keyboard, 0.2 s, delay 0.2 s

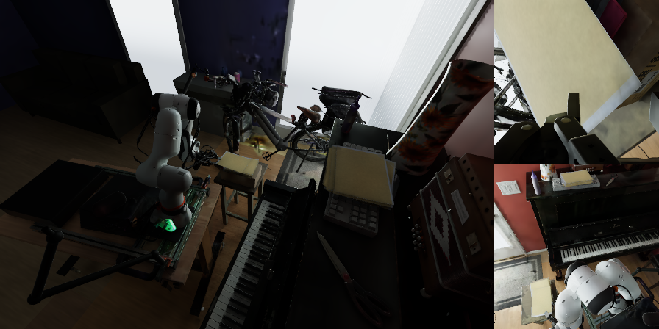R -216 1087 1146, 79 58 21, -56 82 -15, 53. Camera 1102, 0 70 71, 100 0 0

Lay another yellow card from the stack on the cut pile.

> d5 l1
